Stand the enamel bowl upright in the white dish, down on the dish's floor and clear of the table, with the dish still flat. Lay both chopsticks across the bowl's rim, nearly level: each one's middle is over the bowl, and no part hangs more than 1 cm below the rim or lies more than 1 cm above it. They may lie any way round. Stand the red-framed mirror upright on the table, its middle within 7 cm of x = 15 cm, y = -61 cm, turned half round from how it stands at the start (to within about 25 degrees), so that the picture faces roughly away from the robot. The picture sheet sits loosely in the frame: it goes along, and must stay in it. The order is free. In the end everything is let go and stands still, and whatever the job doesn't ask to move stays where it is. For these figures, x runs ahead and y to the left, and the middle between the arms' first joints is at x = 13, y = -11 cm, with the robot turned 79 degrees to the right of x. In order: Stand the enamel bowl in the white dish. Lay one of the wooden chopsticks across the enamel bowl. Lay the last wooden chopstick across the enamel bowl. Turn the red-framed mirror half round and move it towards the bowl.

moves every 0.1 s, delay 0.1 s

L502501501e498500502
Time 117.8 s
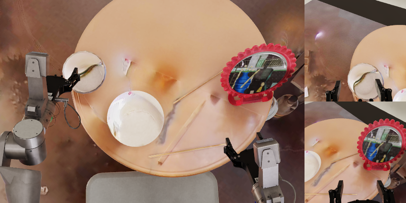C578 R561746282484559579598500519070e589674158 L445749326510560579599499489071e436706193

L509503505500501498500e494500506
L517505510499503495500e488500513
L521508514498505494500e483500519
L522512515497505493500e479499524
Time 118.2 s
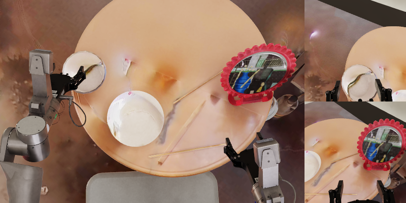C578 R561746282484559579598500519070e589674158 L451751329516561578599491486071e432706197

L520516514495504493500e475496528
L514520513493503494500e472494530
L505523511492501496500e471491532
L494526508490500497500e471488531
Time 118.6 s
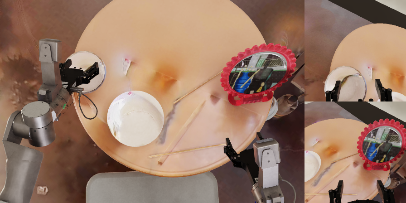C578 R561746282484559579598500519070e589674158 L458759333526566571597479485071e422703209

L484527505489498499500e472486529
L473526503489496500500e473484527
L468523501490495501500e475483523
L462520500491493502500e478483519
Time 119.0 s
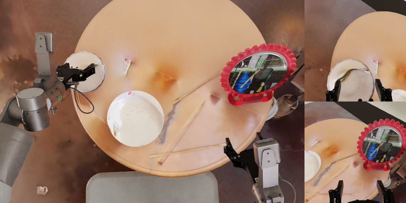C578 R561746282484559579598500519070e589674158 L450770334524576561597475494071e413698219

L464515499492494502500e483485516
L470510499494495503500e487488511
L481505500497497502500e493493507
L492502500e497497503
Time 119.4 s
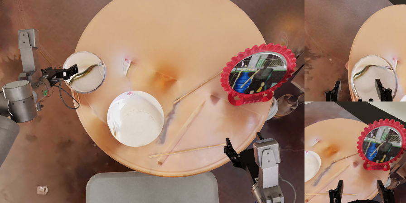C578 R561746282484559579598500519070e589674158 L439774334518581555597477503071e407693224

L497501500
hold
hold
hold
L500510501500500500470
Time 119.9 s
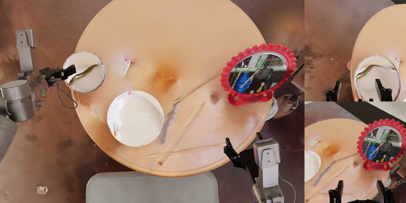C578 R561746282484559579598500519070e589674158 L439775334517581555597477503071e407693225

L500518502500500500470
L501518500499500500481
L502514501499500500488
L503512501500500500491
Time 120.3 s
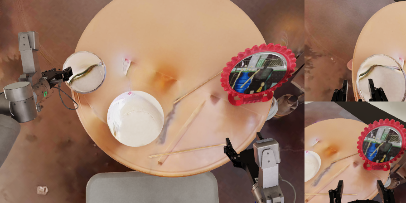C578 R561746282484559579598500519070e589674158 L438781335517582555597477503038e409694227

L503510500500500500495
L502509500
L502507501
L502506500500500500495
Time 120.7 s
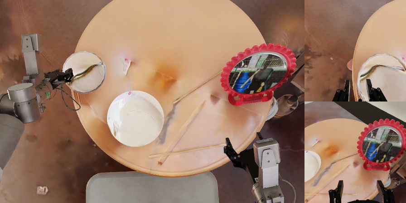C578 R561746282484559579598500519070e589674158 L439785335517582555597477503033e411695228

L502507500500500500495
L502507500
L502505500
L502502501500500500472
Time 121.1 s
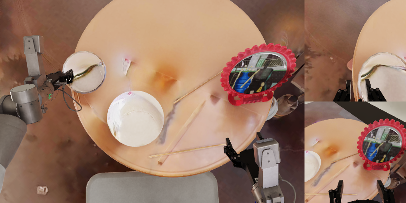C578 R561746282484559579598500519070e589674158 L439787335517582555597477504029e412695228

L501500501500500500472
L501500501500500500485
L500500500500500500495
L500500500500500500495
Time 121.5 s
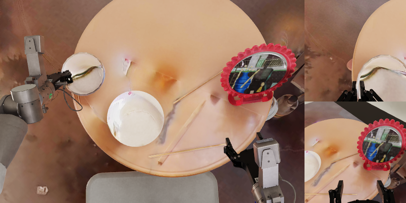C578 R561746282484559579598500519070e589674158 L440787335517582555597477504006e412695228

L500500500500500500495
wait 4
L500493500
L500486499
L503471499
L506461498
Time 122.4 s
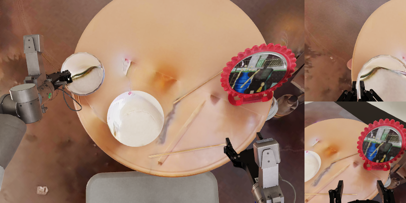C578 R561746282484559579598500519070e589674158 L440782334517582554597478504006e410695226

L516467491
L524477484
L521489484
L523495484
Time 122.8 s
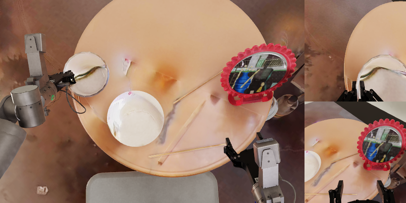C578 R561746282484559579598500519070e589674158 L447772329517582555597477503006e408695221

L525498481
L533500477
L522499486
L521499485
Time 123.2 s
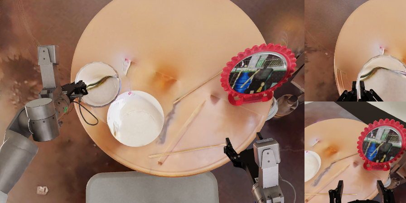C578 R561746282484559579598500519070e589674158 L456772321517582555597477503006e410697216

L524499482
L533500477
L522500485
L521499486
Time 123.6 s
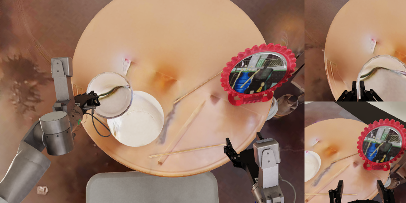C578 R561746282484559579598500519070e589674158 L464773314517582555597477503006e412699212

L524498483
L530499480
L519499488
L514499491
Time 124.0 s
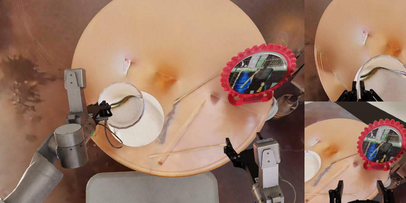C578 R561746282484559579598500519070e589674158 L471773307517582555597477504006e415700208

L513499491
L516500489
L513500491
L509499495
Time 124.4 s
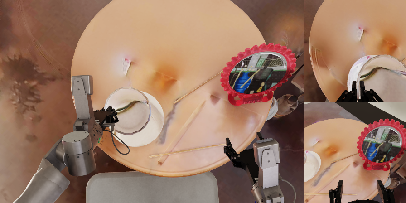C578 R561746282484559579598500519070e589674158 L475773304517582555597478504006e416701207

L506502497
L505503498
L506505497
L505504497
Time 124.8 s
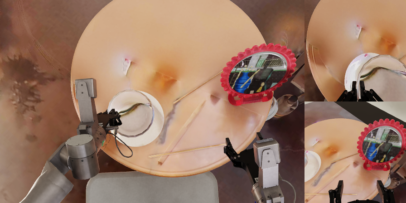C578 R561746282484559579598500519070e589674158 L477774303517582555597478504006e417701206

L503505498
L502506500
L502504500
L502501500
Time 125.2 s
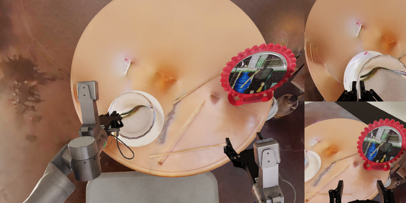C578 R561746282484559579598500519070e589674158 L477776302517582555597478504006e418702206

L502499501
L502499501
L502498501
L501498501
L501499501
L501499501
L501499501
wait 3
L500502500
L500505500
L500505499
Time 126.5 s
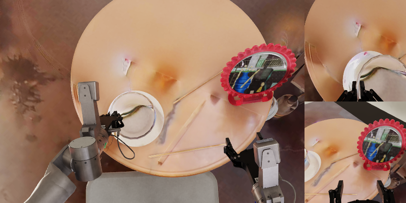C578 R561746282484559579598500519070e589674158 L478777302517582555597477504006e418702206

L500506499
L501507499
L500506499
L500505500
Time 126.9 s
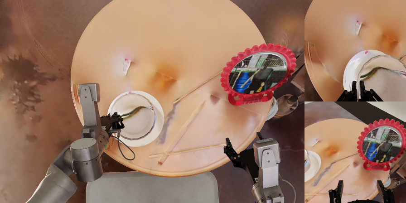C578 R561746282484559579598500519070e589674158 L478780302517582555597477504006e418702206

L500506501
L500506500
L500506499
L500507500
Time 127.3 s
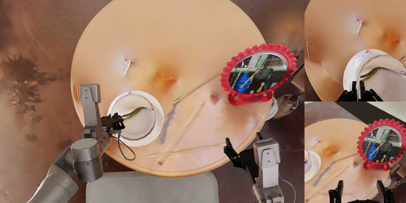C578 R561746282484559579598500519070e589674158 L478782302517582555597477504006e419702207

L500506500
L500505500
L500506500
L500507500
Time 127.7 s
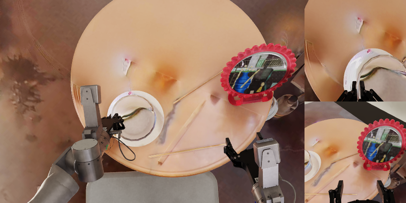C578 R561746282484559579598500519070e589674158 L478784302517582555597477504006e420703207

L499506500
L498505498
L498504497
L498503497
